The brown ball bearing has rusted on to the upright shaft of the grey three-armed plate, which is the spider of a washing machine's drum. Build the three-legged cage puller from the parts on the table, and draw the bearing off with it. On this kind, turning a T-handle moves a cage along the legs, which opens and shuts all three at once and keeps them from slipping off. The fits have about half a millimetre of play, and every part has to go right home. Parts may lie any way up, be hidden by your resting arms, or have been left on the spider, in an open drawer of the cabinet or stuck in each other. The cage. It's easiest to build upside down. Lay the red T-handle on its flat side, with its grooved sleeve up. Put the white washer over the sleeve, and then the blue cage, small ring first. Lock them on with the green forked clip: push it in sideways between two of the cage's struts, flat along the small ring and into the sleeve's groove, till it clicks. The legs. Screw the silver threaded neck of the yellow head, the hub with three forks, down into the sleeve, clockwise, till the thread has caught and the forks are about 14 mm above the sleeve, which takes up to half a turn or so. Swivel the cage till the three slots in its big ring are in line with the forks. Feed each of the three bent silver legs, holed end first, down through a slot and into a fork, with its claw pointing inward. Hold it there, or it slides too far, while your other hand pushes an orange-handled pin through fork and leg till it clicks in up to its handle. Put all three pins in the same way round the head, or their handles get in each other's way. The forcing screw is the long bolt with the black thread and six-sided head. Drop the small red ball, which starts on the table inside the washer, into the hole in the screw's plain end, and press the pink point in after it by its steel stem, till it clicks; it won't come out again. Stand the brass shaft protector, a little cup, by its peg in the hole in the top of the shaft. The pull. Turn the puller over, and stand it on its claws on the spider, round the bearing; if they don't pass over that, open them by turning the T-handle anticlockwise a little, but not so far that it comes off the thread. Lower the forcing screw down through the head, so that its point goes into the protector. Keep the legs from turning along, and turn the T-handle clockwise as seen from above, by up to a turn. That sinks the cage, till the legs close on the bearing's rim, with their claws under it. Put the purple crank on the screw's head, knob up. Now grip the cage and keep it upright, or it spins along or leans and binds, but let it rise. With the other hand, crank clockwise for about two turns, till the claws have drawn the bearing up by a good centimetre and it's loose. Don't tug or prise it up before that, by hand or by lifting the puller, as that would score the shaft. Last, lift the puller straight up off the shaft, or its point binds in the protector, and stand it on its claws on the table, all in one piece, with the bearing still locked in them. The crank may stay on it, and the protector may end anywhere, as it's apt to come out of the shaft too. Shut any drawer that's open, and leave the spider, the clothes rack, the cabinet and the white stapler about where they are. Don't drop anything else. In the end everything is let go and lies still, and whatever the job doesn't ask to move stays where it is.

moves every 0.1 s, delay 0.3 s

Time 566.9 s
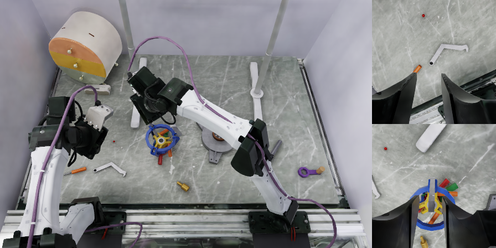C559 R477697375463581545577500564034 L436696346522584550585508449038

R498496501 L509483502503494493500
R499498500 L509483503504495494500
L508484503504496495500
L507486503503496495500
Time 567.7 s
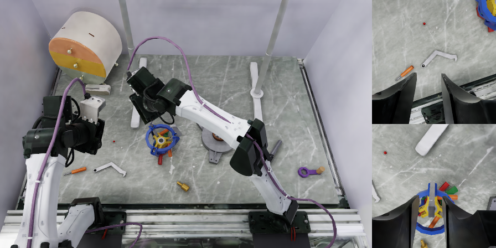C559 R476698377463580546578499563034 L438688346521579558594501465038

L505494503
L505495503501502498500
L505495503501502498500
L506495503501502498500
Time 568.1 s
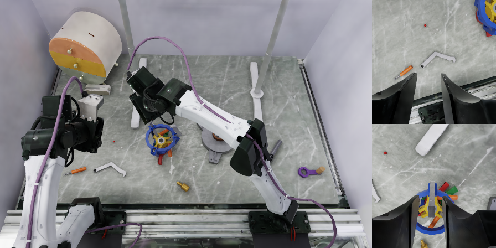C559 R476697377463580546578499563034 L438687347520578560595500468038

L505496503
L505498502
L504500501
L503500501
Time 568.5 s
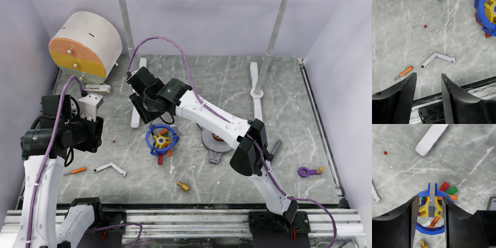C559 R476697377463580547578499563034 L439686347520577560595501468038

L503499500
hold
hold
hold
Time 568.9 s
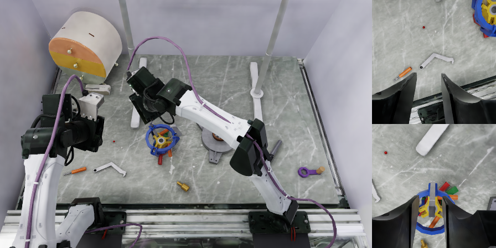C559 R476697376463580546577500563034 L439686347521577560594499467038

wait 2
R501508500500501500500
R502515501
R502519501500502501500
R503517501
R500506502502502503500
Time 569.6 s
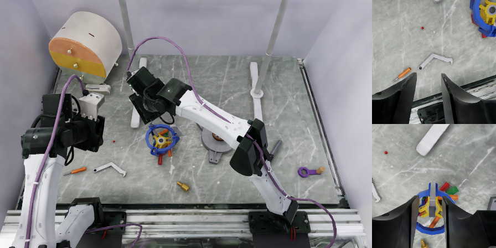C559 R476698376463581546577500563034 L440685347522577560594499467038

R498497503503502505500
R497494503504502506500
R500495503503502505500
R500498502502502504500
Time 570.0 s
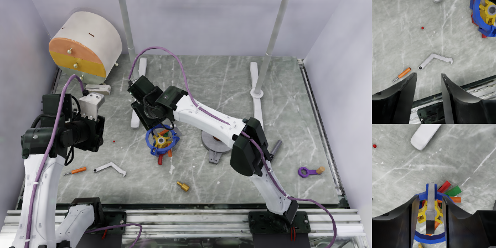C559 R477708376466583544577499563034 L440685347522577560594499467038

R500499503502502503500
R500500501502502503500
R501499501501502502500
R502497501
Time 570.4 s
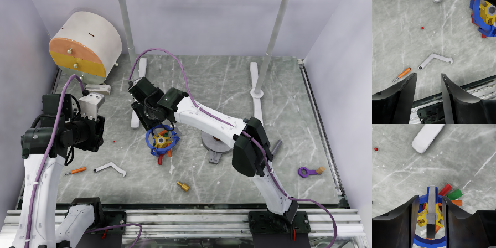C559 R476708376464581545577499563034 L440685347522577560594499467038

R502493501501502502500
R502493501501502502500
R502493501501502502500
R502493501501502502500
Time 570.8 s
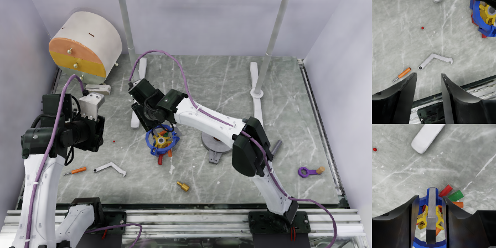C559 R476710376464581545577499563034 L440685347522577560594499467038

R501493500502501502465
R501494500501501502465
R501496501501501501478
R501499502501501501492
R500499501501500500492
R500499501501500500492
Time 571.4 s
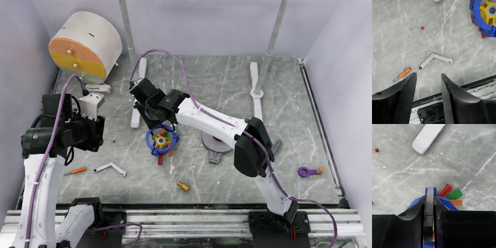C559 R477708376463581546578500563009 L440685347522577560594499467038

hold
hold
hold
hold
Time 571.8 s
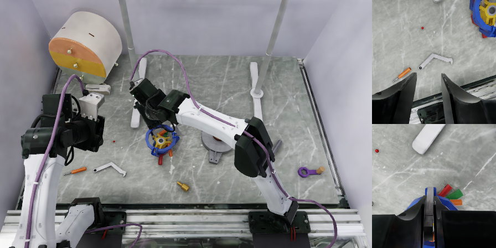C559 R477709376463580546578500562009 L440685347522577560594499467038

hold
R497497497500493500492
R494496494500486500492
R491495491499479500492
R488495488499474501492
R487495487499472501492
R487495488499471501492
R488495488499471502492
R488495488499471502492
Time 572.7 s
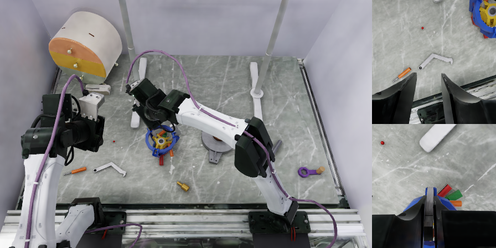C559 R475709374457581540568499573009 L440685347522577560594499467038

R489495489499471502492
R490495489499471502492
R491497490499470502492
R492501489499470502492
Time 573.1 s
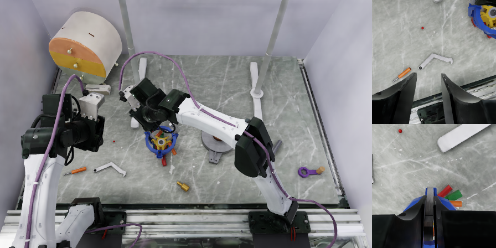C559 R473708370449581528548500588009 L440685347522577560594499467038

R493506488498471501492
R494510487497472500492
R495512489497477500492
R496513489496478500492
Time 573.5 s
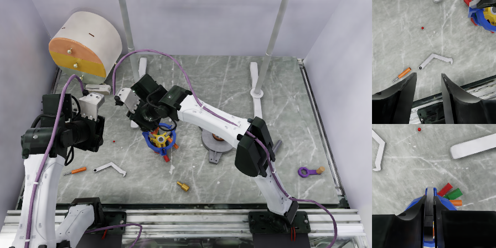C559 R471705367442580516526499597009 L440685347522577560594499467038

R497513489496479500492
R497512490496480500492
R497511493496484501492
R498510495496489501492
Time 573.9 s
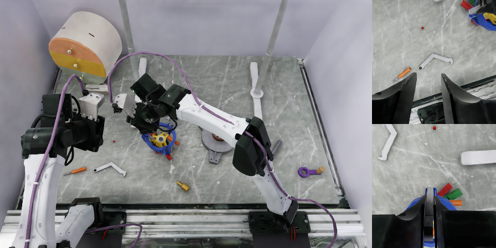C559 R470706365441581505506498600009 L440685347522577560594499467038

R498508496496493501492
R497508497496495501492
R497508498496496501492
R497508498495496501492
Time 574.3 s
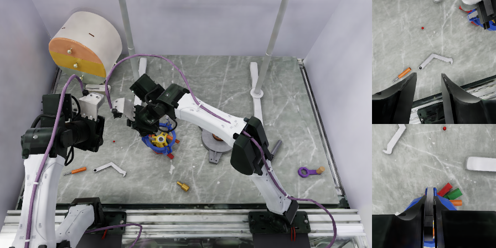C559 R470707363441581498495498600009 L440685347522577560594499467038

R498507499496497501491
R499506499497498500491
R500505498
R500505498
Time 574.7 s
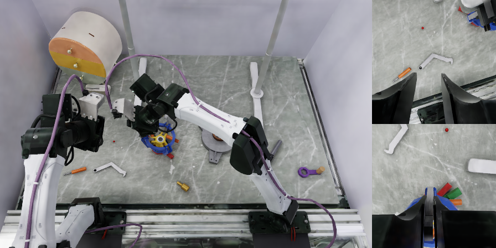C559 R470707363441580496492499600009 L440685347522577560594499467038

R500504498
R501504498
R502503499
R502503499
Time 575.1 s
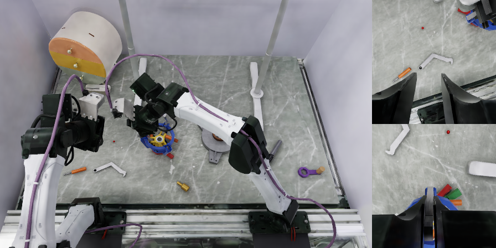C559 R469708363440580494491501600009 L440685347522577560594499467038

R502503499
R502503499
R502503499
R502503499
R502503499
R502503499
R502503499
R502502499
R501502499
R501502500
R501502500
R501502500
hold
R501502500500500500516 L498513499501508499500
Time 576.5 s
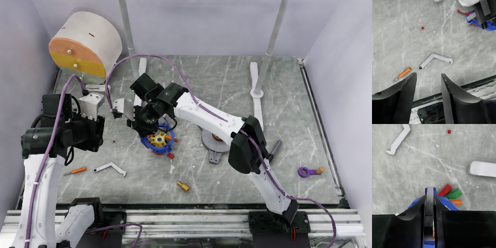C559 R469708363440580493491501600009 L440685347522577560594499467038

R501502500500500500516 L495526497502516498500
R500502500500500500515 L494539495502525498500
L496544496503530497500
R503492501 L501542499506536497500
R507486501 L503541501507538496500
R514477502 L502542500508538495500
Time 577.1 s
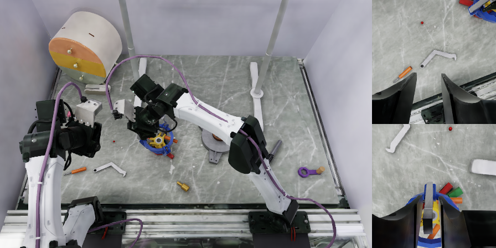C559 R470709363441581493491502600024 L436694344529578555590497457038

R520467503 L502541499508538495500
R518467504 L503539497508536494500
R512466503502499504500 L506534495508532494500
R504469501502498505500 L508529493507528493500
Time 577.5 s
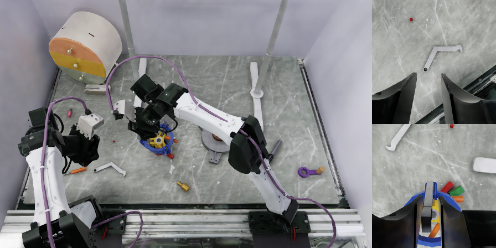C559 R471709362443582492491503600024 L434705344544577547576496435038

R500473499502498505500 L510518493506519494500
R499474500502498506500 L511515493504513494500
R498476500503498506500 L512514493502508493500
R498477500502498506500 L511515492501506492500
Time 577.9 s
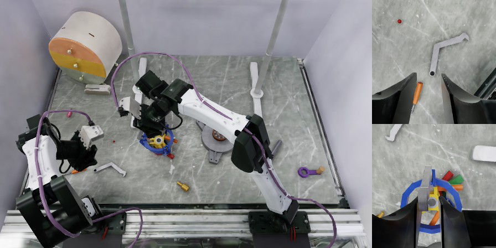C559 R476707363445583492493505600024 L431716344556575536555499416038

R498480501502499505500 L510515494500504492500
R498487501501499504500 L509514495501503493500
R499497501 L509513496501502493500
R500504500 L509513495500502493500
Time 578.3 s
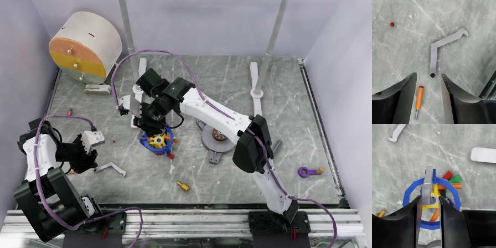C559 R476703363442581493491503600024 L432719344559574532547500412038

R500506500 L509511495500501493500
R500506500 L509508495500501493500
R500506500 L509506495500500493500
R500506500 L509505495499500493500
